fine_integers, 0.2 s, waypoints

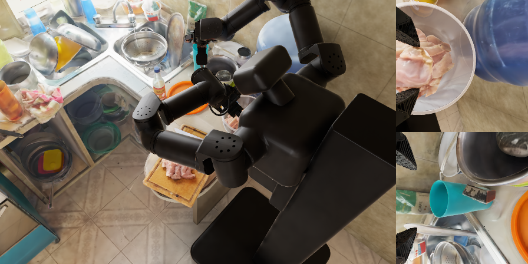R 612 -337 217, 47 -50 -73, 73 68 0, 90. L 215 -181 123, -15 -53 -84, -96 29 -2, 67. Camera -212 580 1222, 39 -42 -82, -74 -68 0
61154,-33667,21698,9637,22218,-3783,9030,21531,-18125,12308,15701,-21255,4861,6731

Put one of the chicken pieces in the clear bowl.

61170,-33693,21717,9633,22228,-3772,9028,19852,-23617,11440,15002,-20224,5583,5006
